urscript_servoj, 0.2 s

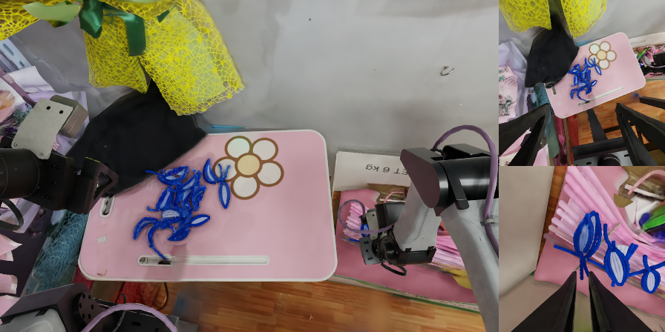R joints 14 181 69 36 -1 -5, 292 -201 117, 22 6 -97, 33 -94 1, 16. L joints 24 52 44 -58 16 31, 206 314 628, 47 -10 -88, -19 -98 1, 89. Camera 61 -2 1030, 41 17 -89, 19 -98 -10
servoj([0.2473, 3.1644, 1.1992, 0.6217, -0.0103, -0.0917]) # right
rq_move(209) # right
servoj([0.4143, 0.9016, 0.7693, -1.0115, 0.2803, 0.5357]) # left
rq_move(2) # left

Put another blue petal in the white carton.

servoj([0.2452, 3.1522, 1.1963, 0.6357, -0.0253, -0.0973]) # right
rq_move(208) # right
rq_move(1) # left
